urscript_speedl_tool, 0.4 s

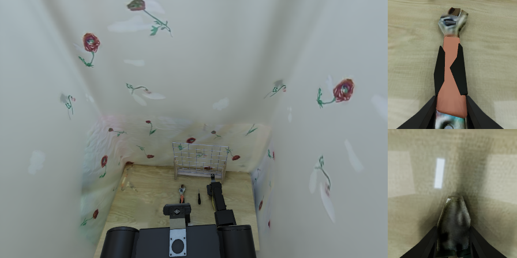R 128 1329 548, -2 98 20, 100 0 8, 34. L -94 1335 424, -5 53 84, 100 -1 7, 30. Camera 1347, -1 75 66, 100 1 0

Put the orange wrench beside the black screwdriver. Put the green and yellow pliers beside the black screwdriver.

speedl(in_tool([0.000, -0.001, 0.001, 0.00, 0.00, 0.00]), a=5) # right
rq_move(255) # right
speedl(in_tool([0.003, 0.007, -0.001, 0.00, -0.01, 0.01]), a=5) # left
rq_move(255) # left
